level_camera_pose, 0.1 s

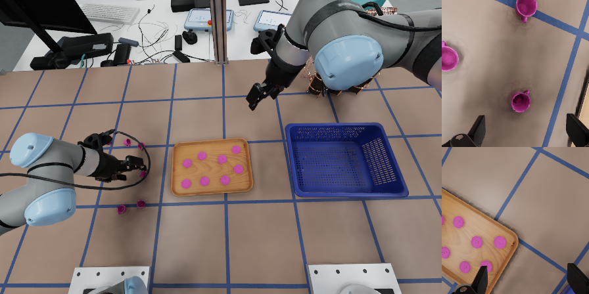R 105 470 358, -22 97 1, 81 18 57, 87. L -339 636 186, 28 96 9, 91 -29 30, 88. Camera 697, -4 91 41, 100 5 0
R526617339478597501581518557087 L415659296528596509591471530088

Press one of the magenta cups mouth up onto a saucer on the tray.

R505634337462593497554525580088
